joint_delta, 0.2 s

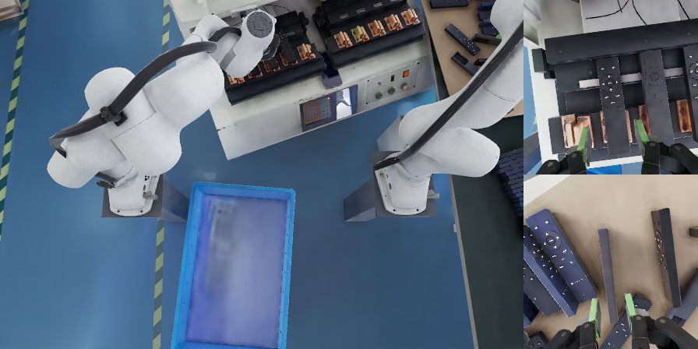R joints -30 28 -8 -110 5 138 63, 505 -854 79, 0 -1 -100, -98 20 -1, 33. L joints 57 -34 -110 -129 -21 145 -60, 387 59 126, 32 11 -94, 34 -94 0, 56. Camera -307 12 1258, 23 1 -97, 0 -100 -1

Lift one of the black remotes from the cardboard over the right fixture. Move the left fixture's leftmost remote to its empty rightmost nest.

R497514499521505486508501 L522490480516494497501501
